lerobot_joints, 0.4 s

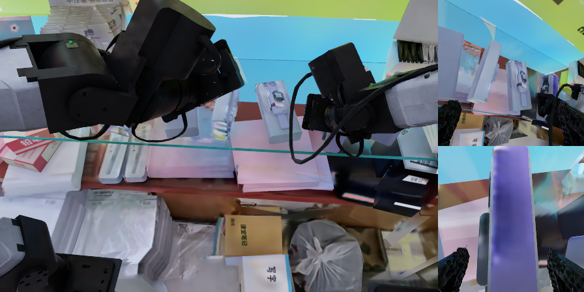R joints 32 95 46 -8 24 33, 349 -171 39, 63 -9 -77, -15 -99 0, 76. L joints -53 73 54 -23 -27 -62, 278 66 196, 76 -26 -59, 10 -85 51, 94. Camera -81 -4 539, 56 10 -82, 10 -99 -5
{"right_j1.pos": 32.4, "right_j2.pos": 95.4, "right_j3.pos": 45.8, "right_j4.pos": -8.4, "right_j5.pos": 23.9, "right_j6.pos": 33.4, "right_grip.pos": 81, "left_j1.pos": -53.2, "left_j2.pos": 72.6, "left_j3.pos": 53.8, "left_j4.pos": -22.5, "left_j5.pos": -27.0, "left_j6.pos": -61.7, "left_grip.pos": 100}

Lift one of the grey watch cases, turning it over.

{"right_j1.pos": 32.2, "right_j2.pos": 96.0, "right_j3.pos": 45.7, "right_j4.pos": -7.0, "right_j5.pos": 23.1, "right_j6.pos": 31.8, "right_grip.pos": 62, "left_j1.pos": -53.2, "left_j2.pos": 72.6, "left_j3.pos": 53.8, "left_j4.pos": -22.5, "left_j5.pos": -27.0, "left_j6.pos": -61.7, "left_grip.pos": 100}
